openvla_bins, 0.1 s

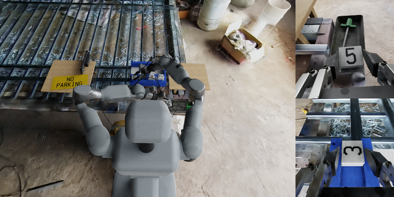R -107 -176 1333, -79 33 52, -1 -86 52, 48. L 162 30 1276, 75 27 60, 10 86 -51, 43. Camera 1206, 3 -51 -86

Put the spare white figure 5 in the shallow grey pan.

128 128 128 128 128 128 124 136 131 130 127 130 135 0
